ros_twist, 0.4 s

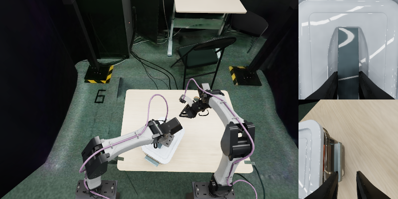R 376 -158 170, 1 64 -77, 79 -48 -39, 22. L 233 -46 166, 31 -18 -93, -52 -86 -1, 24. Camera -80 29 969, 57 1 -82, 2 -100 0

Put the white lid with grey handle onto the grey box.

right_twist: {linear: {x: 0.001, y: 0.002, z: -0.001}, angular: {x: 0.01, y: 0.01, z: 0.00}}
right_gripper: {position: 0.022}
left_twist: {linear: {x: 0.002, y: 0.001, z: -0.030}, angular: {x: 0.00, y: 0.00, z: 0.00}}
left_gripper: {position: 0.000}
